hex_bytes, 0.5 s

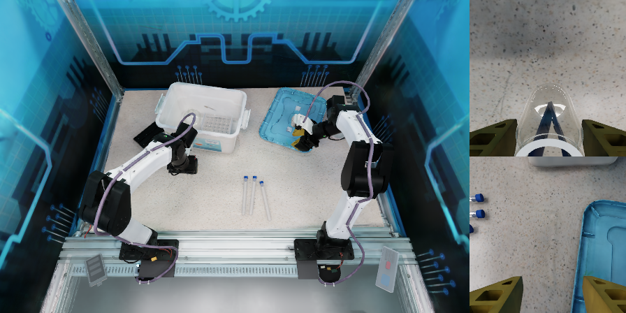R 228 827 547, -68 72 15, 20 -1 98, 40. L -190 868 441, 0 98 19, 100 1 -4, 43. Camera 959, 0 87 50, 100 0 0

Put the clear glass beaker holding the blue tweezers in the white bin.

80080080080080080090F8037FF7F77F98037FF931
